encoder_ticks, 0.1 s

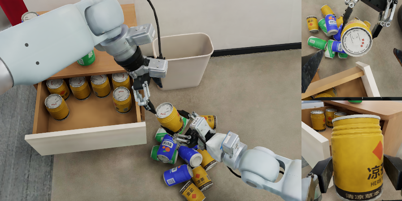R joints -54 13 -16 125 50 4 7, 450 -123 434, 73 62 -28, 67 -73 12, 65. L joints 125 79 -82 -69 -73 15 70, 472 -90 525, -27 -40 -88, -93 36 12, 96. Camera 86 1 1193, 50 -9 -86, -17 -98 0
1439,2193,1869,3466,2620,2098,2124,65,3467,2949,1111,1260,1215,2214,2847,96

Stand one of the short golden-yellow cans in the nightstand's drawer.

1440,2195,1871,3469,2619,2099,2125,24,3467,2950,1111,1262,1216,2213,2848,96
